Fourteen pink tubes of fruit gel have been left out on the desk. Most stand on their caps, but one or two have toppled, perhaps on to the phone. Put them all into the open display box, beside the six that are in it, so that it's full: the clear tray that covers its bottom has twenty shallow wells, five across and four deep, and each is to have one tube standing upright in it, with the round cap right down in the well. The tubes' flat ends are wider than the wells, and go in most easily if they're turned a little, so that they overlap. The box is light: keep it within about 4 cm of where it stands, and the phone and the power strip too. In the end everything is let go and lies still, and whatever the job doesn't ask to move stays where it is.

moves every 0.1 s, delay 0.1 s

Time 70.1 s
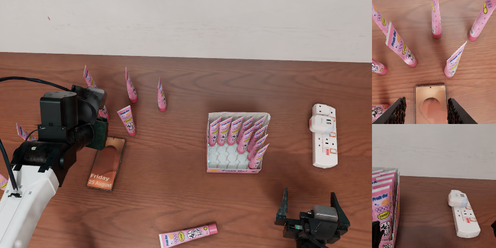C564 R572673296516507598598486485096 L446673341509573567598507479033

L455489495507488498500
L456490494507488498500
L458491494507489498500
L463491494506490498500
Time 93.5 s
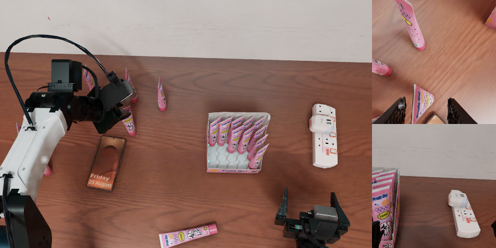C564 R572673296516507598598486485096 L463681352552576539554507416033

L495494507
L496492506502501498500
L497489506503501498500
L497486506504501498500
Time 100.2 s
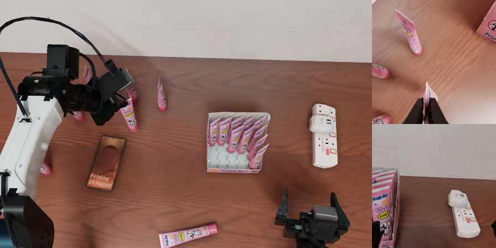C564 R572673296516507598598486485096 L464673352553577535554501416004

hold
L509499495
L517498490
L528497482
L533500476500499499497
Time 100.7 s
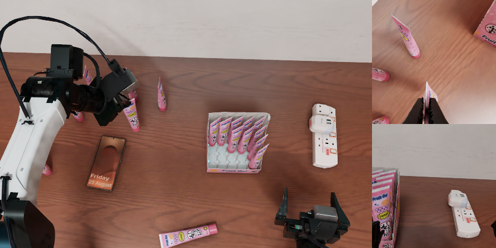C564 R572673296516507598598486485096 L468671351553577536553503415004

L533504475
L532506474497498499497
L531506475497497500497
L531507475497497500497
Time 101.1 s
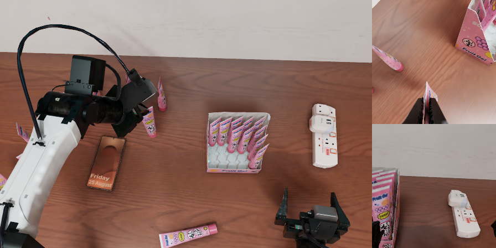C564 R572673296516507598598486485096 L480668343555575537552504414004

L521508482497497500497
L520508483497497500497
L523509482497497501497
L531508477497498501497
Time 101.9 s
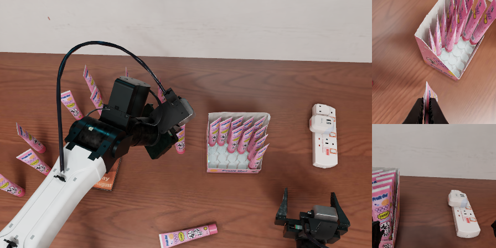C564 R572673296516507598598486485096 L500665329557573537551504414004

L520508484498497501497
L520508487498496501497
L524508488499496502497
L533507485499497501497
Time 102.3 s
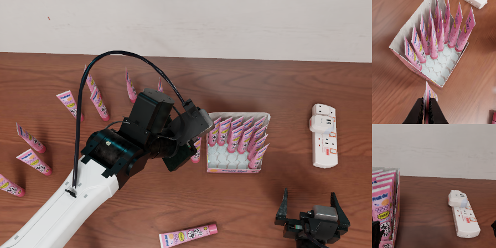C564 R572673296516507598598486485096 L509663322558573537550503414004

L522507492499496501497
L516505513499495501497
L516503531500496501497
L517505535500497501497
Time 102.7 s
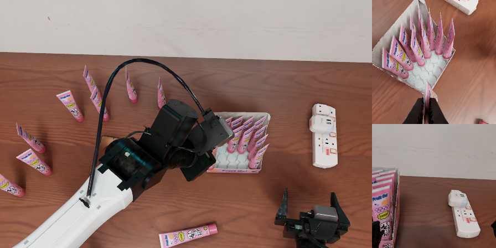C564 R572673296516507598598486485096 L518661319559572537550503414004

L511513537499498503497
L505515536498498503497
L502514537499498503497
L498515528
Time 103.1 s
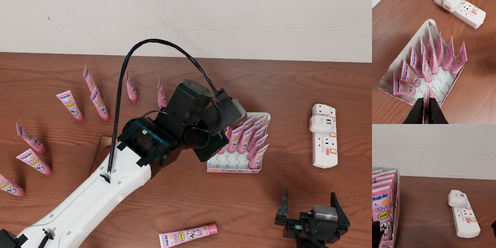C564 R572673296516507598598486485096 L524660329559571539552504415004

L500521519
L501526514
L502528514
L501527513
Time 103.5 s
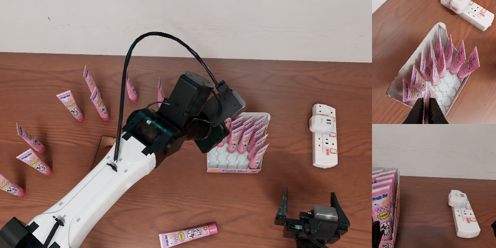C564 R572673296516507598598486485096 L524661333558571540553504415004

L500528510498501502497
L500529508497501502497
L499533506497501503497
L499538505496501504497
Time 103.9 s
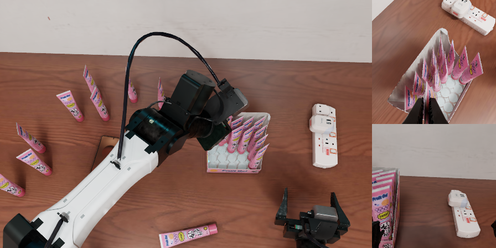C564 R572673296516507598598486485096 L526661335560569541552505415004

L499540504495500504497
L499536504495500504497
L498533503495500504497
L498530503496500504497
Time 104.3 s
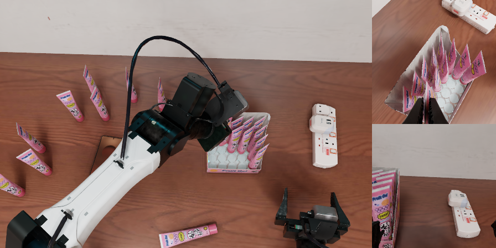C564 R572673296516507598598486485096 L526664335559569541552505415004

L498529503496500504497
L498529503496500504497
L498529503496500504497
L498529503496500504497
L498529503496500504497
L498525502496500503497
L498515502
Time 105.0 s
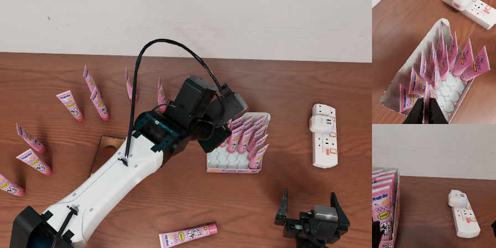C564 R572673296516507598598486485096 L526669335558572539552504415004

L498504502
L498500502
L498500502
L498500502
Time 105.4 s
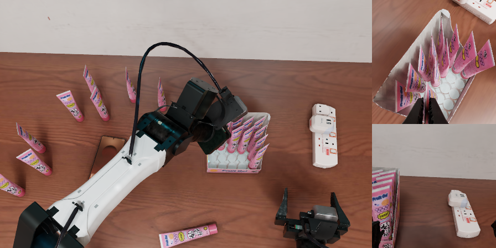C564 R572673296516507598598486485096 L526671335557573538552503415004

L498500502
L498499502
L498500502
L498500502
L498500502
L498500502
L498499502
L498500501
L498500501
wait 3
L500502501
L501505502
L502506501
L502508501499501501497
L503510501
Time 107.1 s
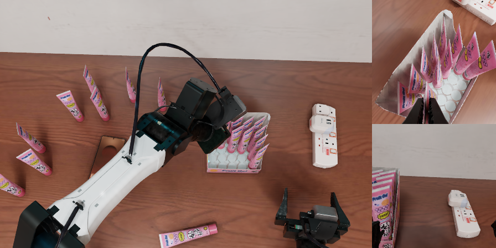C564 R572673296516507598598486485096 L526672336557572538552504415004

L503510501
L504509501
L504509501498501501497
L504510500
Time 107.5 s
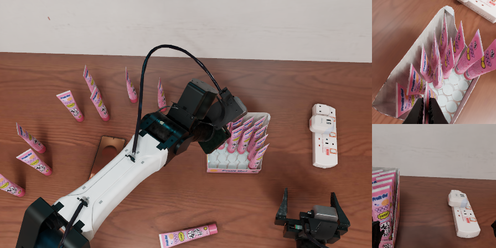C564 R572673296516507598598486485096 L527674337557573538552504415004

L505510501
L505506501
L506504501
L506504502
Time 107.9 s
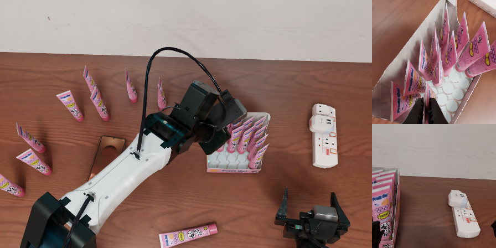C564 R572673296516507598598486485096 L527678337556575536552503415004

L506506501
L506507501
L505508500499501500497
L505510500
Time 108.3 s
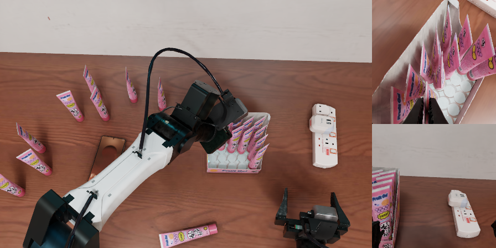C564 R572673296516507598598486485096 L528679338556574537552503415004

L505510500
L505511499498501501497
L505511499
L505510499
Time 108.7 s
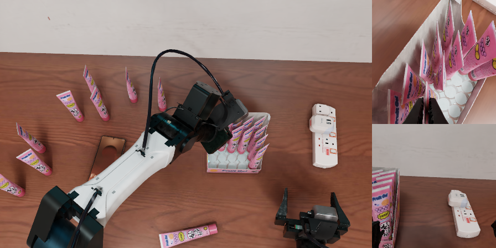C564 R572673296516507598598486485096 L528682339556575536552503415004

L505509499498501501497
L504509499
L504509499
L504508499498500501497
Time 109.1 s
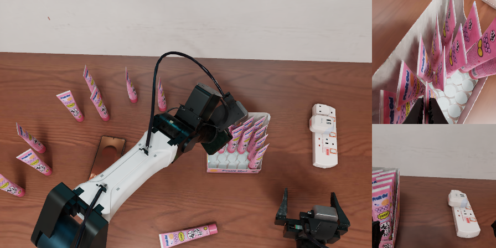C564 R572673296516507598598486485096 L529685339555576535552502414004

L503510498
L503510498498500502497
L503513498497500502497
L503515498497500502497
L503517498497500503497
L500500500500500500497
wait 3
L500501500500500500517
L500501500500500500517
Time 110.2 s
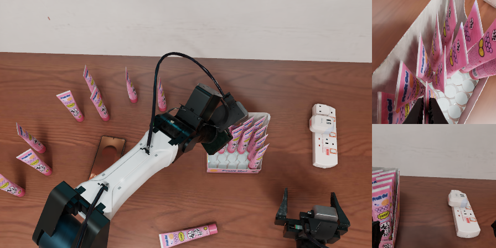C564 R572673296516507598598486485096 L529685339555576535551502414006

L500501499500500500512
hold
hold
hold
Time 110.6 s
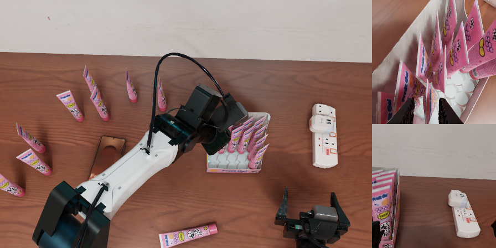C564 R572673296516507598598486485096 L529686339555576535551502414019

L496492497
L492485495
L486472492500498500500
L482458490501495499500
L480446496504489497500
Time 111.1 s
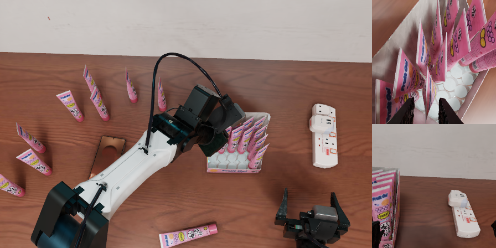C564 R572673296516507598598486485096 L526686337553578532552500415019

L477443502506482496500
L469458515505478496515
L463472525504476497515
L463483527502478498507
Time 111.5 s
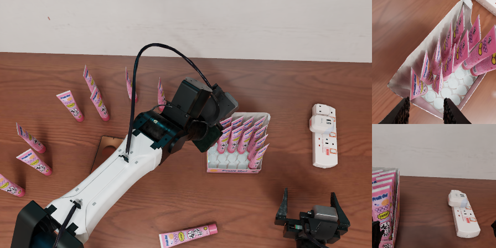C564 R572673296516507598598486485096 L520673339551575542563501422030

L465486528503479498500
L467485530504480498500
L469486529504481498500
L467487531503480498500
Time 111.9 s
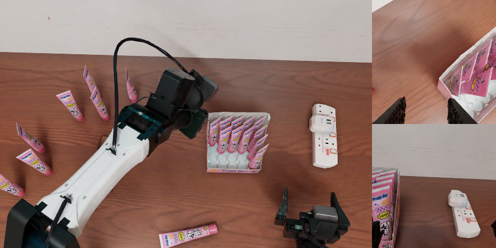C564 R572673296516507598598486485096 L509672348542574552577502436033

L468487534504479497500
L471487534504480497500
L469489535504480498500
L468489536504479498500
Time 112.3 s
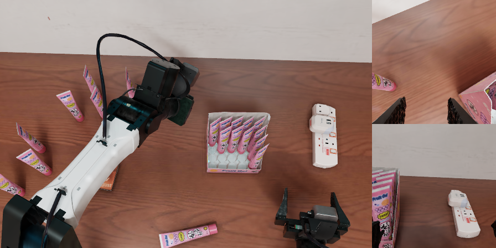C564 R572673296516507598598486485096 L500671357534573560587501450033

L470488535504480498500
L469491535504480498500
L471494533503481498500
L475496528503483499500
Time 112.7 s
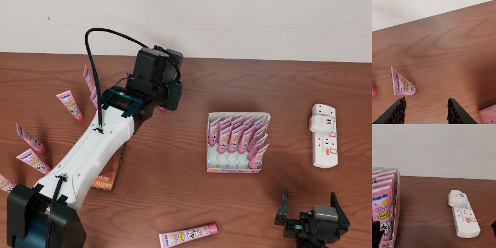C564 R572673296516507598598486485096 L491672366524571566594500466033

L483502521501488499500
L490506515500492500500
L493507513500494500500
L494505512501495501500
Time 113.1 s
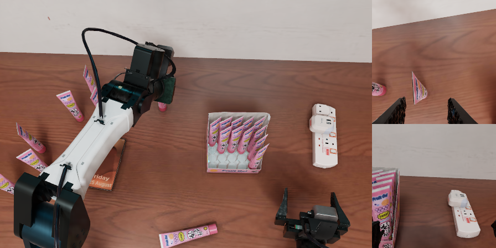C564 R572673296516507598598486485096 L486676371518573566597500475033

L494499511502495500500
L495497510502496500500
L495498510502496500500
L495500510501496500500
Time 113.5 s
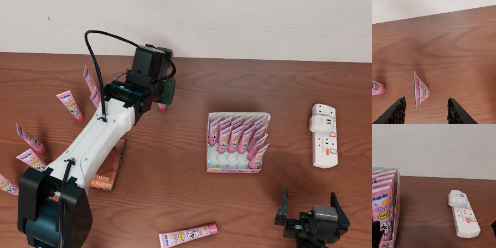C564 R572673296516507598598486485096 L486679372516574565597500476033

L496501510501496501500
L496500510501496501500
L496497510502496500500
L496494509502496500500
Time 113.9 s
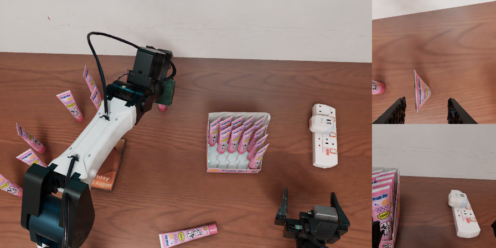C564 R572673296516507598598486485096 L485683373515575564597500476033

L496492508502497500500
L497491508503497500500
L497492507503497500500
L497492507502497500500
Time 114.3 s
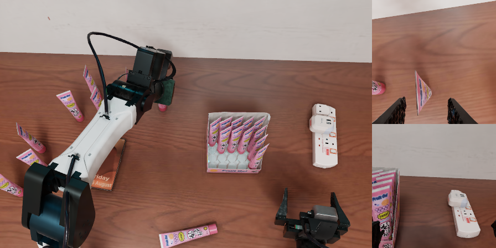C564 R572673296516507598598486485096 L485683373515575564597500477033

L497492507502497500500
L497492507502497500500
L497492507502497500500
L497492507502497500500
L497492507502497500500
L497495504502497500500
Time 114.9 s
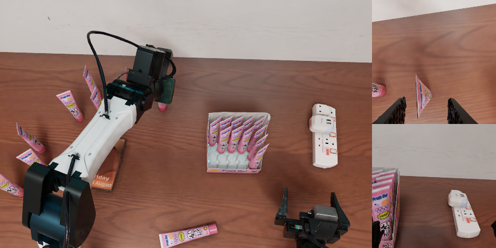C564 R572673296516507598598486485096 L485682374515575565597500477033

L497498502
hold
hold
hold
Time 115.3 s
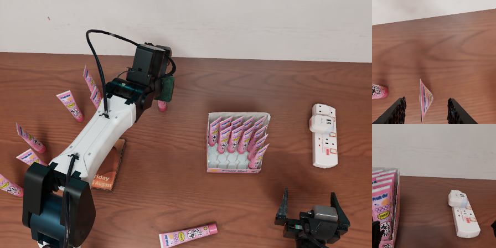C564 R572673296516507598598486485096 L485681375514574566598501479033

L498506503
L498511506499499500500
L497519505498499501500
L497523505497499501500
L499517503498500501500
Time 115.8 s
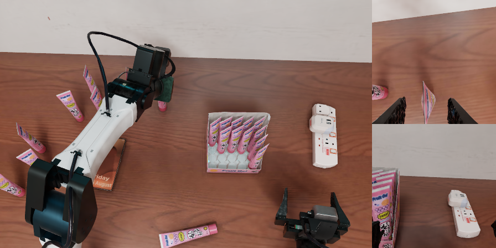C564 R572673296516507598598486485096 L484685376513575565598501480033

L499513501498500501500
L500507501
L500504501
L500502501
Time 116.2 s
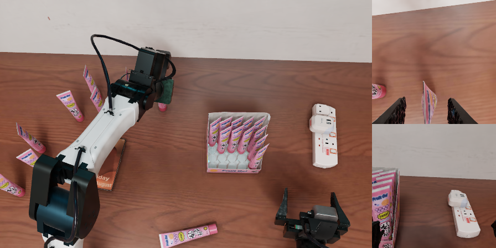C564 R572673296516507598598486485096 L484688377512576563598501480033

hold
L500501501500500500466
L500501501500500500466
L500501501500500500489
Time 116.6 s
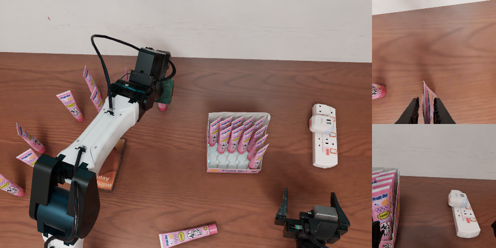C564 R572673296516507598598486485096 L484688377512576563598501480009

L501501501500500500494
L501501501500500500495
L500501501500500500495
L501492500
L501484500
L503469495
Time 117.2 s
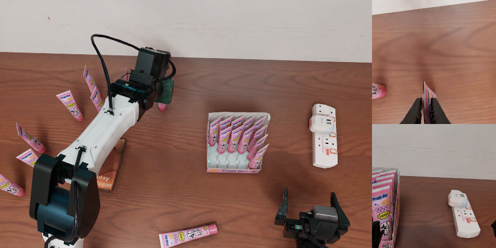C564 R572673296516507598598486485096 L483688377512577563598501480006

L505458491
L507457489
L509454489505501499495
L507458492506501498495
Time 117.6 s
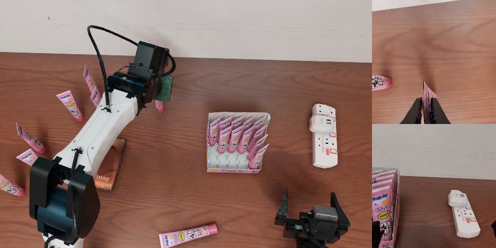C564 R572673296516507598598486485096 L482684375510580559598502481006

L508461494506501498495
L509466495506501498495
L509470495505501498495
L509471494505502498495
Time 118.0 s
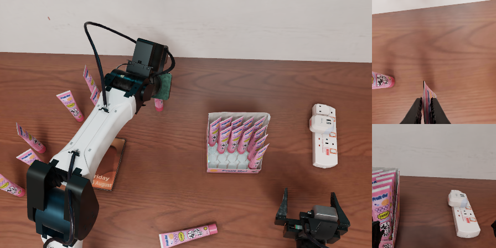C564 R572673296516507598598486485096 L482681374509579560598502482006

L509471495505502498495
L509471495505502498495
L509471495505502498495
L509472495505502498495
L509472494505502498495
L509472494505502498495
L509472494505502499495
L509472494505502499495
L509472494505502498495
L508472494505502498495
L508472495505502498495
L508473495505502498495
L508472494505502498495
L508472494505502498495
L508473494505502498495
L508472494505502498495
L508472495505502498495
L508472494505502498495
L508472494505502498495
L508472495505502498495
L511468487506506498495
L514464479507510498495
L519460466507516498495
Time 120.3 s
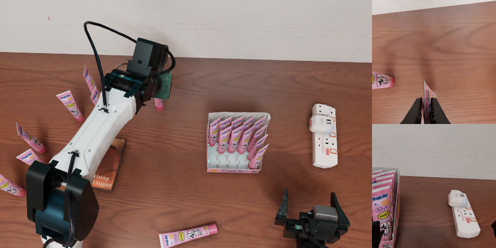C564 R572673296516507598598486485096 L482680374510579561598502482006

L523459458507521498495
L524466461506521498495
L525469460506522498495
L526472458505523499495
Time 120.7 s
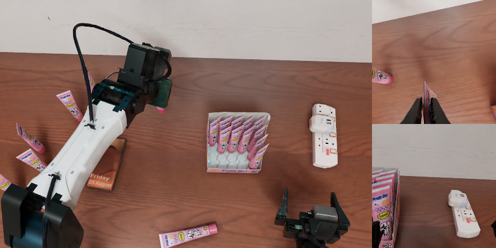C564 R572673296516507598598486485096 L485671364519575563595502469006

L524475459504522499495
L525472458506523499495
L524472454506524498495
L523474458505523498495
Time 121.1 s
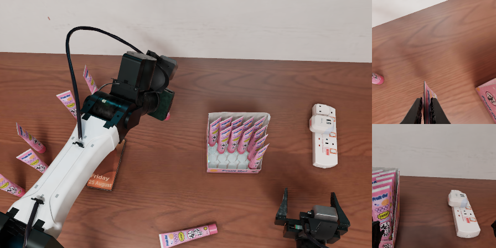C564 R572673296516507598598486485096 L489665354529573561589503454006

L524472457505524498495
L524475453505525499495
L523480454504523499495
L524477453504523499495
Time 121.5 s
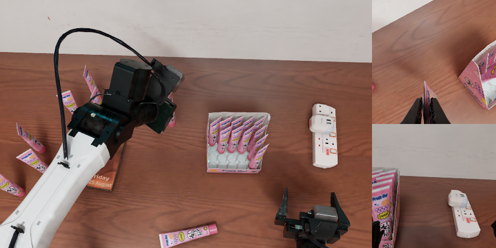C564 R572673296516507598598486485096 L493658345541570558579505438006

L524477452504523499495
L522479455504522498495
L526480465505524498495
L530482473505526498495
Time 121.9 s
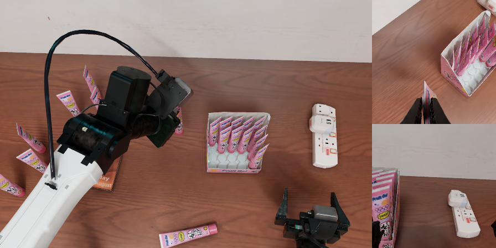C564 R572673296516507598598486485096 L498652335551568552567507426006

L537487486504524499495
L541487497505519498495
L538494500503515498495
L530502497501511498495
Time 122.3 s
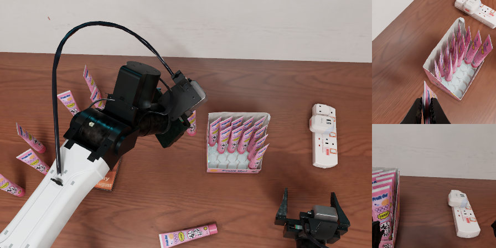C564 R572673296516507598598486485096 L506650333559567545553509416006

L524502496502508498495
L522500495502506497495
L519501493502506498495
L515505493500505499495
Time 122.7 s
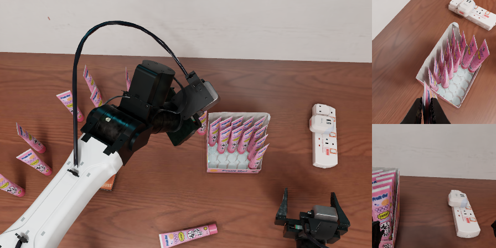C564 R572673296516507598598486485096 L512652334561566543550510414006

L513507493500504499495
L512509493499504499495
L512512491499503499495
L511515491498503500495
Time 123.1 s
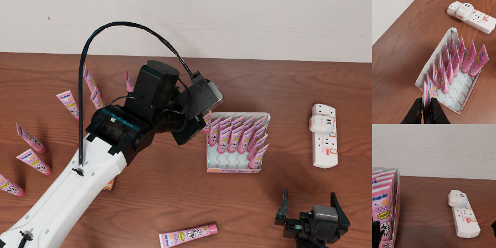C564 R572673296516507598598486485096 L514652335563565544549511413006

L509514490497503501495
L507510491498503500495
L506508491498503500495
L506508491498503500495
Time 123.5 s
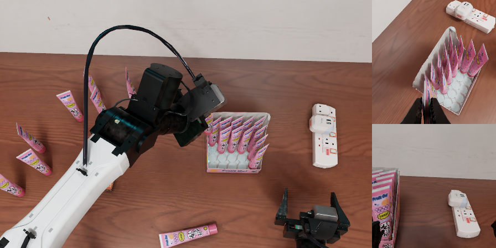C564 R572673296516507598598486485096 L515654335563565543548511413006

L506508491498503500495
L506508491498503500495
L506508491498503500495
L506508491498503500495
L506508491498503500495
L505506492
L504501495
L503498497
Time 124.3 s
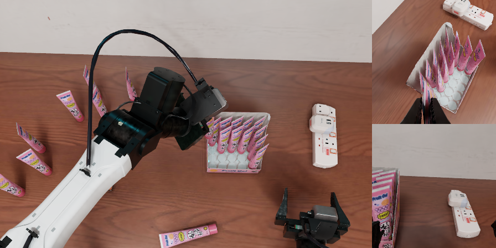C564 R572673296516507598598486485096 L516656333563566541547510412006

L502497497
L502497498
L502497498
L502498498
L502497498
L502497498
L502498498
L502498498
L502498498
L502498497
L502498497
L501497498
L501497498
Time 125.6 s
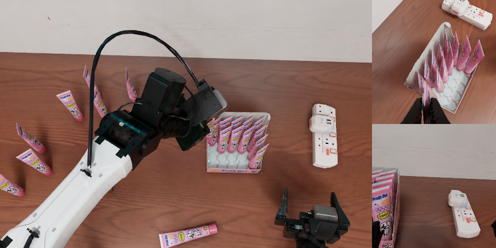C564 R572673296516507598598486485096 L516657333563566541547509412006

L501497498
L501497498
L501497498
L501497498
L501497499
L500497499
L500497499
L500497499
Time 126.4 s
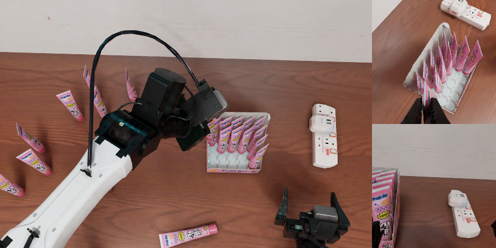C564 R572673296516507598598486485096 L516657333563566540546509412006

L501498500
L502499501
L503500501
L504502501
L504504502
L504506503
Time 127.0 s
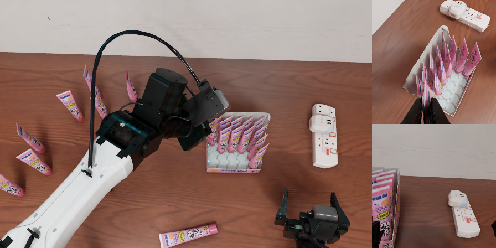C564 R572673296516507598598486485096 L517656333564565541546510412006

L503508503
L503510504499500501495
L503512504
L502513504
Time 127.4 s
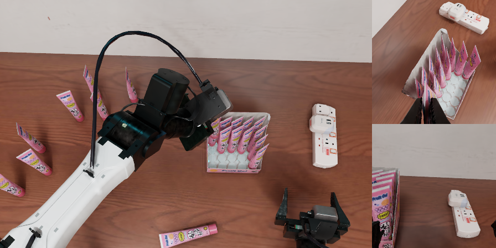C564 R572673296516507598598486485096 L519656333565564541545510412006

L502514503497500502495
L502515503497500502495
L502515504497500502495
L502514504497500502495
